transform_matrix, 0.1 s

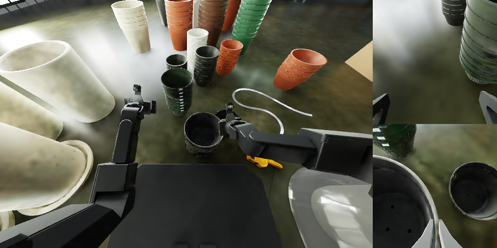R 498 -153 297, 66 14 -74, 22 -98 1, 6. L 612 263 330, 85 7 -52, 0 -99 -14, 99. Base. Camera 218 24 768, 50 1 -86, 1 -100 -1
right matrix: 0.720 0.216 0.660 0.498 0.164 -0.976 0.141 -0.153 0.675 0.007 -0.738 0.297; gripper: 0.006
left matrix: 0.523 -0.002 0.852 0.612 -0.119 -0.990 0.071 0.263 0.844 -0.138 -0.518 0.330; gripper: 0.099
base: 0.000 0.000 0.000

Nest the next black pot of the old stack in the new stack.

right matrix: 0.712 0.212 0.669 0.504 0.156 -0.977 0.143 -0.151 0.685 0.002 -0.729 0.345; gripper: 0.000
left matrix: 0.524 -0.003 0.851 0.612 -0.119 -0.990 0.070 0.263 0.843 -0.138 -0.520 0.329
